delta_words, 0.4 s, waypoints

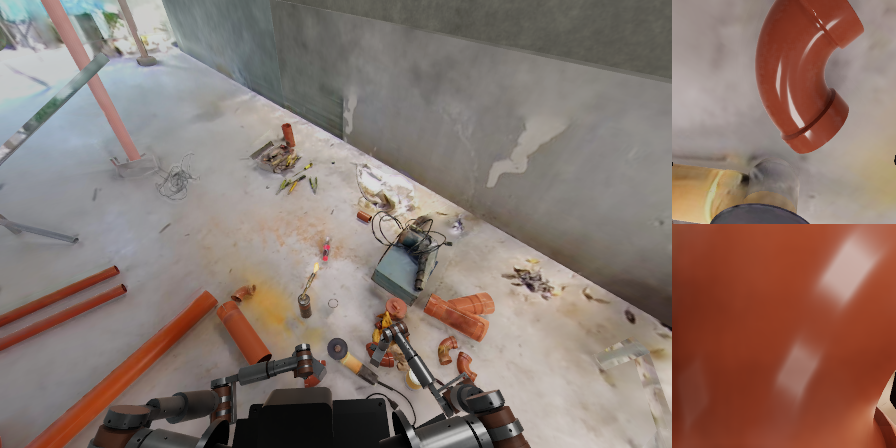R 218 1435 438, 0 100 1, 55 -1 84, 68. L -103 1318 341, 7 100 0, -81 6 58, 72. Camera 1486, 0 73 69, 100 0 0

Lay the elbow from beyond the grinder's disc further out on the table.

R close 41 L right 4 down 70 away 22 tipaway 5 cw 3 tipright 2
